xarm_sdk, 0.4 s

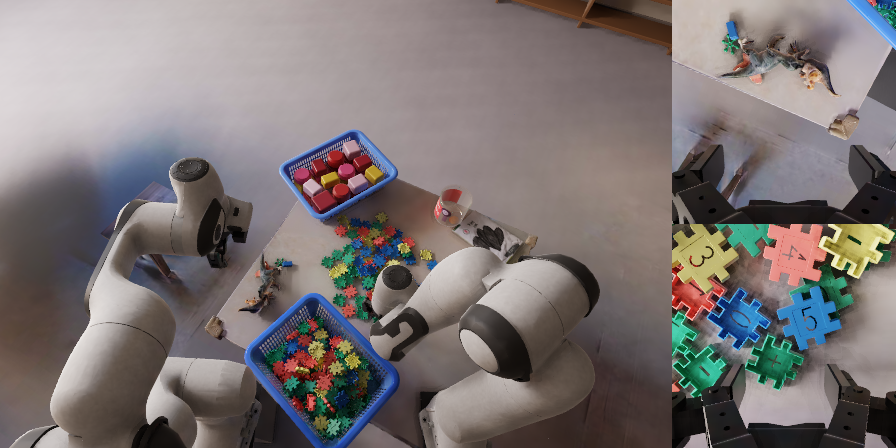R 251 -115 28, -1 0 -100, -48 -88 1, 55. L 333 306 309, 2 2 -100, -100 4 -2, 85. Camera -119 24 1217, 51 1 -86, 4 -100 1
right.set_servo_cartesian([251.0, -115.0, 28.5, 179.6, 0.5, -28.7])
right.set_gripper_position(554)
left.set_servo_cartesian([333.3, 305.9, 309.1, -179.0, 1.0, -92.3])
left.set_gripper_position(849)

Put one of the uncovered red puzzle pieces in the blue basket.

right.set_servo_cartesian([272.2, -66.1, 56.3, 181.2, 10.8, -61.8])
right.set_gripper_position(556)
